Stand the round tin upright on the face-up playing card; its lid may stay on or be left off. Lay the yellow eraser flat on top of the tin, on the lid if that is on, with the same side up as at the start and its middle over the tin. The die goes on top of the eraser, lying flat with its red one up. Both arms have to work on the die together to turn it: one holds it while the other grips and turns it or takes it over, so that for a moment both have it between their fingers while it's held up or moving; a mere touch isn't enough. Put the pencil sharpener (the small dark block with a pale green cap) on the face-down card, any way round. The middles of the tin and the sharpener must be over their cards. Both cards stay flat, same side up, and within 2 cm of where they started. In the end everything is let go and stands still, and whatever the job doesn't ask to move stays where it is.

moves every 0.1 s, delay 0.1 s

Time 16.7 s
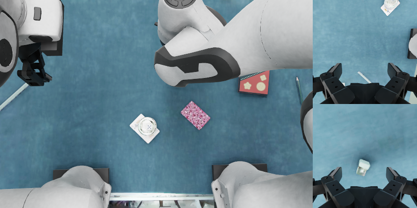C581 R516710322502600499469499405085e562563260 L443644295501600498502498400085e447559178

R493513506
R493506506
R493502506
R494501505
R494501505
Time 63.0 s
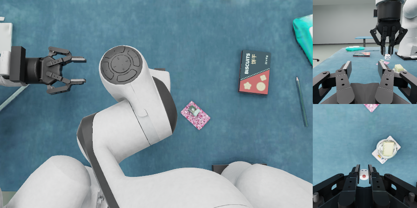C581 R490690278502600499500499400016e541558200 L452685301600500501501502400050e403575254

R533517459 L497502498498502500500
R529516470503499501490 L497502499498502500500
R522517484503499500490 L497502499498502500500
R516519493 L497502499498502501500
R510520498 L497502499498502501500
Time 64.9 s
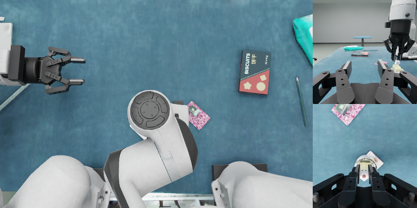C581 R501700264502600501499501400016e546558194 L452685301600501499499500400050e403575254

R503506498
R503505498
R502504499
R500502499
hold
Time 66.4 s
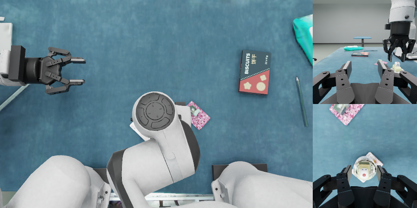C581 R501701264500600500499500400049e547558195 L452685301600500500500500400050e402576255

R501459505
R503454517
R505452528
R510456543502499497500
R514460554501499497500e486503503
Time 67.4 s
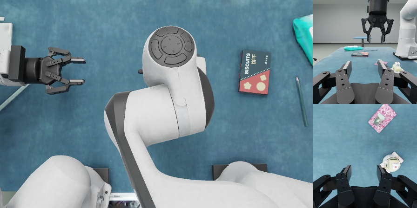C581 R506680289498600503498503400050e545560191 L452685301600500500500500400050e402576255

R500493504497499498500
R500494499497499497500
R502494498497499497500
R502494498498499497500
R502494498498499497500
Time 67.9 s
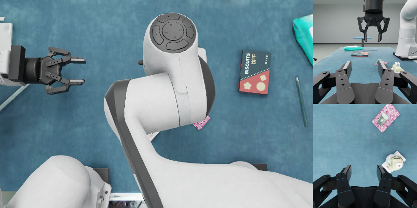C581 R506679292498600502499502400050e545559194 L452685301600500500500500400050e402576255

R503495498498499497500
R503495498498499497500
R503495498498499497500
R503495498498499497500
R503495498498499497500
R502495499
R501495500
R500497500
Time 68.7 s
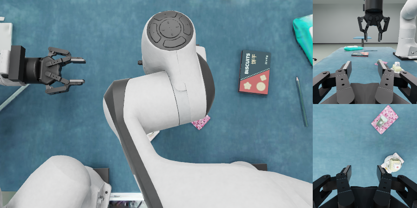C581 R506679291500600500501500400050e545558194 L452685301600500500500500400050e402576255

hold
hold
hold
hold
hold
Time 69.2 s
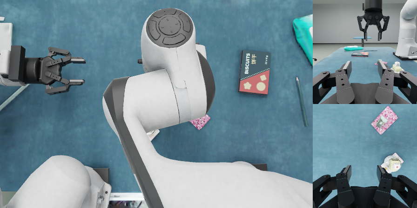C581 R506678291500600500501500400050e545558195 L452685301600500500500500400050e402576255

hold
hold
hold
hold
hold
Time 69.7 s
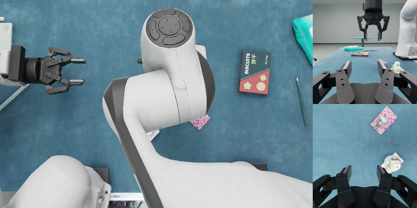C581 R506678291500600500499500400050e545558195 L452685301600500500500500400050e402576255

hold
hold
hold
hold
hold
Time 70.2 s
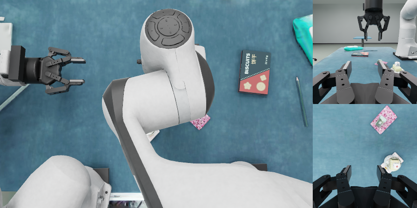C581 R506678291500600500500500400050e545558194 L452685301600500500500500400050e402576255

done
